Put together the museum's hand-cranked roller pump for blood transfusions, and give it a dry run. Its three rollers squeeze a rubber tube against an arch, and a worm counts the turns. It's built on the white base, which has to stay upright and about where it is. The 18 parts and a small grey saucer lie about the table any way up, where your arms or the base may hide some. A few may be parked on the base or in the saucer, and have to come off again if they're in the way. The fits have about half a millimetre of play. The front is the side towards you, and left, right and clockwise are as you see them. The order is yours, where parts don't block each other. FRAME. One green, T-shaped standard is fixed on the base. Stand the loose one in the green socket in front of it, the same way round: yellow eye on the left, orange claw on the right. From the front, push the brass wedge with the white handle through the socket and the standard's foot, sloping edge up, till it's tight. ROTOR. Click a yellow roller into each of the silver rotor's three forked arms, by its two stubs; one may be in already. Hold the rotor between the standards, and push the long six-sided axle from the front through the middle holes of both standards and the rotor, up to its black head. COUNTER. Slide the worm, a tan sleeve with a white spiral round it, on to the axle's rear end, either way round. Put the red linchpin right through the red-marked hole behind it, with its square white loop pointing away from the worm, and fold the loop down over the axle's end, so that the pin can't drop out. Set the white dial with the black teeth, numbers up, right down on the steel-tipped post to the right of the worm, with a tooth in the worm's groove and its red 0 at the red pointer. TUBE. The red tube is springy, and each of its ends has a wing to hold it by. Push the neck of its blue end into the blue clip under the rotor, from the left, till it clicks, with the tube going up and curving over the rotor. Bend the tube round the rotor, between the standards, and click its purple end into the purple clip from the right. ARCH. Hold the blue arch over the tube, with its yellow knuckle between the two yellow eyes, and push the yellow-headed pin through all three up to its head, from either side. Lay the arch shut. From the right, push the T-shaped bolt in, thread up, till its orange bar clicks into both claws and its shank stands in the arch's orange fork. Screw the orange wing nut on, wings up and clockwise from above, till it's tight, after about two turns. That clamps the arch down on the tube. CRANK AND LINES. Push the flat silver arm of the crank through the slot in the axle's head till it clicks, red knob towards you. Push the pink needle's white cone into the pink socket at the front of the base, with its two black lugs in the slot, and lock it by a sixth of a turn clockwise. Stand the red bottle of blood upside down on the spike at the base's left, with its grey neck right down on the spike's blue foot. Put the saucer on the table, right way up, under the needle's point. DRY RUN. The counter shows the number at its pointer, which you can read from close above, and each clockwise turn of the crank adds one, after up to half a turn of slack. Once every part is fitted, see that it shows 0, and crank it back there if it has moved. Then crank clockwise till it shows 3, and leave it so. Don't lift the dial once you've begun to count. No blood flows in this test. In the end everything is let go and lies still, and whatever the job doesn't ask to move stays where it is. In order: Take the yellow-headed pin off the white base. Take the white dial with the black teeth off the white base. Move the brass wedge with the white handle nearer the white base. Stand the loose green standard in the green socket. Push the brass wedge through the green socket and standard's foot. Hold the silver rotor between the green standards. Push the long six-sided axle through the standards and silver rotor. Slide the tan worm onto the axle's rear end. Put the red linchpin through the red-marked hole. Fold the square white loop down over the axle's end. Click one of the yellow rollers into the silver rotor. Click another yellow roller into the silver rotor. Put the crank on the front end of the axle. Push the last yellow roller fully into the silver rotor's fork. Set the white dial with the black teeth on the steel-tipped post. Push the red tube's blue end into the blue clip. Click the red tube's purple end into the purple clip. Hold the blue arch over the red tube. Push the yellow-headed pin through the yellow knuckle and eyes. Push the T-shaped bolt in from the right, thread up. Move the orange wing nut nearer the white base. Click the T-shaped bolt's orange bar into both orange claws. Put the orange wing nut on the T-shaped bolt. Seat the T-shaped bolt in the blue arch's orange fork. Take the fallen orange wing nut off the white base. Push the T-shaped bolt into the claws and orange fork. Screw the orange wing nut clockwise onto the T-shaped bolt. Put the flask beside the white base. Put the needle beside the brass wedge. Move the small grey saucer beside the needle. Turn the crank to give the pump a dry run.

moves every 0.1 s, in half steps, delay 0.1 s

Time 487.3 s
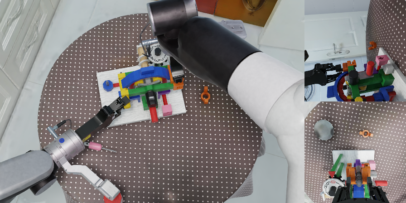C571 R511727352508600502519500402034e549633290 L481736336574513566485599498016e378685253

R557484506499510510500 L504500498
R568502503499514514500 L504500498
R558510500499512510500 L504500498
R542530497499510508526 L504500498
